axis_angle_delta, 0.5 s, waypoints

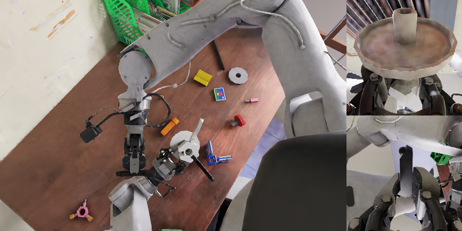R 348 -59 321, -29 88 -39, 33 -29 -90, 16. L 246 -186 188, -51 -83 22, 84 -42 36, 28. Camera 229 -14 903, 12 -34 -93, -94 -34 0

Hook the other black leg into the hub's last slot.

right position: -5.9 -6.2 -3.9; rotation: 0.20 -0.60 0.78 24.9; gripper: 0.0
left position: 0.0 0.0 0.0; gripper: 0.0
